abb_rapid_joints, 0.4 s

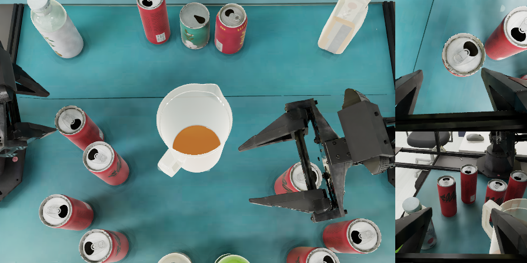R joints 11 -25 45 1 -5 0, -73 -61 298, -16 95 -25, 99 17 1, 64. L joints 17 -58 63 0 47 1, 57 269 177, 18 -59 -79, -96 -29 0, 64. Camera -165 6 807, 28 1 -96, 0 -100 -1
T_ROB_R: MoveAbsJ [11.1,-25.0,44.6,0.6,-5.1,-0.3], vmax, fine, tool0;
T_ROB_R: g_MoveTo 63.8;
T_ROB_L: MoveAbsJ [17.0,-58.0,63.1,-0.2,46.5,0.6], vmax, fine, tool0;
T_ROB_L: g_MoveTo 63.6;

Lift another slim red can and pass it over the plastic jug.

T_ROB_R: MoveAbsJ [11.0,-22.1,48.3,-0.4,-13.5,1.0], vmax, fine, tool0;
T_ROB_R: g_MoveTo 64.6;
T_ROB_L: MoveAbsJ [13.4,-58.6,62.3,0.4,50.4,-0.5], vmax, fine, tool0;
T_ROB_L: g_MoveTo 64.6;
